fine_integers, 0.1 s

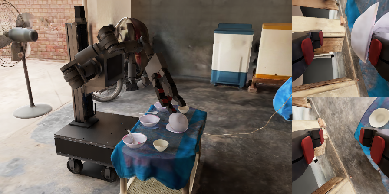R 585 -279 339, 53 -48 -70, -54 44 -72, 106. L 598 6 143, 68 -68 -28, -20 20 -96, 106. Camera 941 -1677 878, -32 88 -34, 94 34 0
58461,-27948,33885,-11173,23978,-10257,10600,59799,639,14334,-8385,20344,-15316,10600

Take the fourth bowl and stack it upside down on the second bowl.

58553,-28335,33993,-11061,24011,-10291,10600,60076,580,13702,-9025,21699,-13804,10570
